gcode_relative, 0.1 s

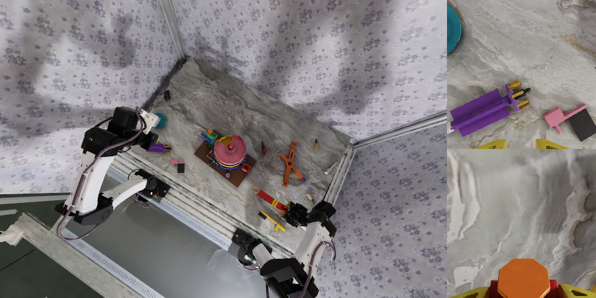R 230 -363 59, 0 26 -97, -100 8 2, 32. L 206 321 253, 39 1 -92, 3 -100 1, 13. Camera 168 -44 942, 20 11 -97, 50 -87 0

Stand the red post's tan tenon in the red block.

T1 G91 G1 X0.0 Y0.0 Z0.0 A0.0 B0.0 C0.0 S0.0
T2 G91 G1 X0.0 Y0.0 Z0.0 A0.0 B0.0 C0.0 S12.2
